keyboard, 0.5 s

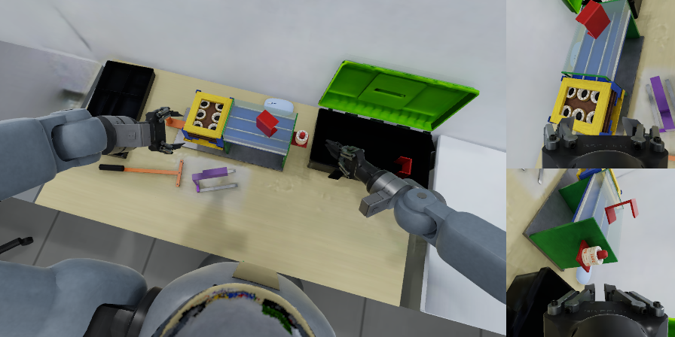R 217 768 323, -50 44 74, -6 -87 48, 14. L -190 703 337, 41 80 44, 2 47 -88, 70. Camera 948, 0 95 31, 100 0 0

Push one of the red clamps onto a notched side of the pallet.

R> d55 f15 w1 k12 e6 l3 L> d35 r1 w1 i6 e11 j5 x1
